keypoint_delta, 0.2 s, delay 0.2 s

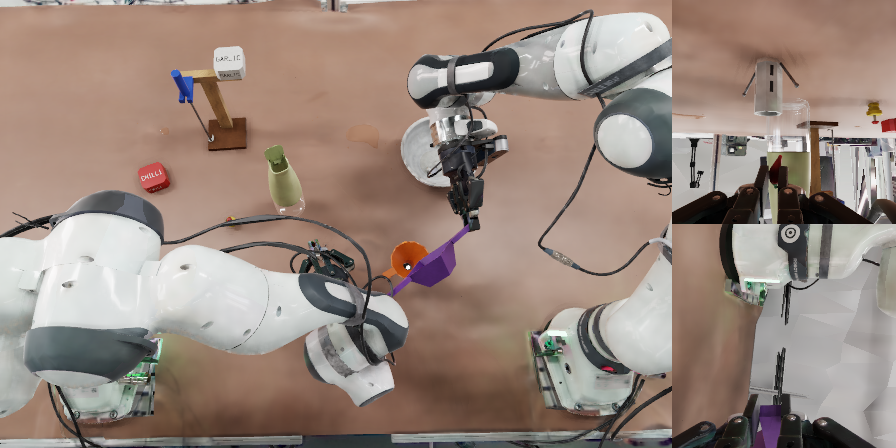R 276 881 308, 15 20 -97, 14 -97 -18, 19. L -54 945 280, -33 35 88, -93 0 -36, 9. Camera 1055, -1 94 33, 100 1 0

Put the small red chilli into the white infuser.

R495508500507477497502514504 L506520500502499501493499498
